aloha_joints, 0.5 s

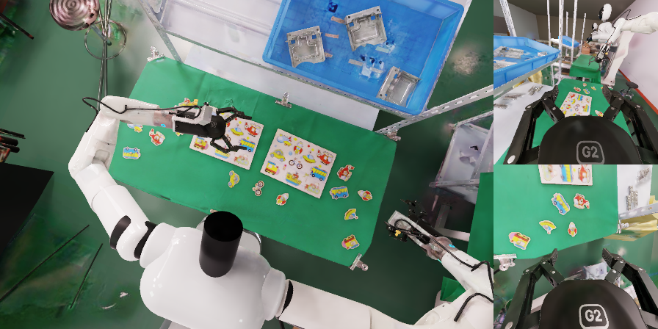R joints -11 8 36 53 -60 -79 -28, 339 -531 181, 33 21 -92, 94 -13 31, 98. L joints -62 35 23 -71 39 81 -10, 378 56 346, 22 -97 -11, -97 -23 12, 98. Camera 205 -8 1233, 9 4 -100, 37 -93 -1
[-1.074, 0.608, 0.393, -1.245, 0.675, 1.415, -0.172, 1.00, -0.189, 0.146, 0.623, 0.922, -1.045, -1.385, -0.495, 1.00]

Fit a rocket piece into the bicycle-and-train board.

[-1.074, 0.608, 0.393, -1.245, 0.675, 1.415, -0.172, 1.00, -0.690, 0.458, 0.945, 0.798, -1.172, -1.334, -0.729, 1.00]
